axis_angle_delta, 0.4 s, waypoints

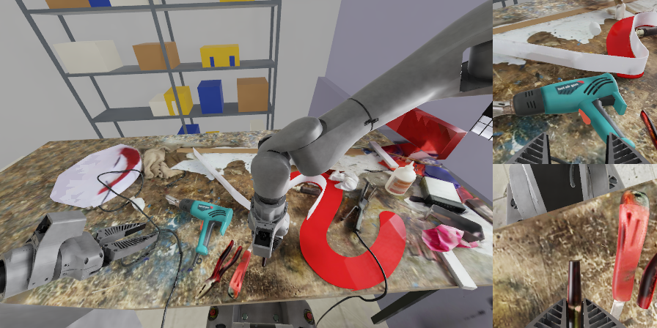R 166 -7 95, 1 0 -100, 21 98 0, 11. L 162 326 182, 68 -46 -58, -56 -83 0, 50. Base. Camera -103 25 629, 79 5 -62, 4 -100 -3

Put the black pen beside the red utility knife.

right position: -0.5 0.7 -5.8; rotation: -0.03 0.15 0.99 2.8; gripper: 0.0
left position: 0.0 0.0 0.0; rotation: 0.16 -0.96 -0.23 0.1; gripper: 5.1
base: 0.0 0.0 0.0
